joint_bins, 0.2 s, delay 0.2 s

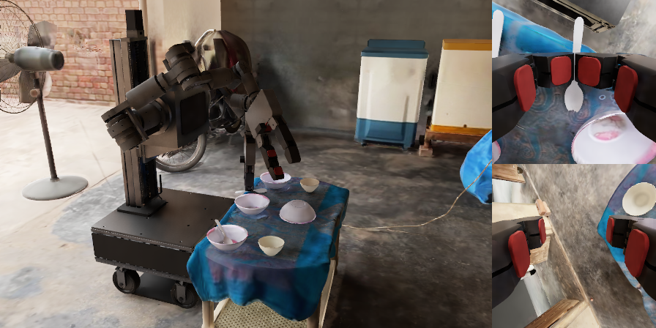R joints 33 108 -9 -59 -97 -109 17, 585 -280 339, 53 -48 -70, -54 44 -72, 106. L joints -132 -91 162 -119 -51 124 57, 276 194 8, -3 2 -100, -34 94 3, 1. Camera 941 -1677 878, -32 88 -34, 94 34 0

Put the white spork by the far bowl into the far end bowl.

128 128 128 128 128 128 128 255 129 127 129 129 130 127 128 0
